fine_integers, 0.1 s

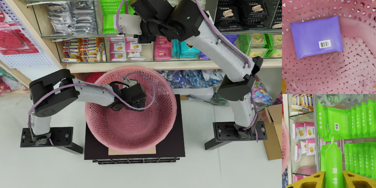R 289 11 349, 53 44 -73, 82 -3 58, 16. L 158 53 -33, 28 -17 -94, -24 -96 11, 93. Camera -173 -3 979, 34 1 -94, -3 -100 -2
28907,1111,34921,18741,21031,11087,1595,15827,5315,-3322,29445,-3368,4519,9340

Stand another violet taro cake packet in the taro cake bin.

28644,564,33878,18681,21212,10395,1258,17194,6248,-3907,29686,-2783,5142,9440
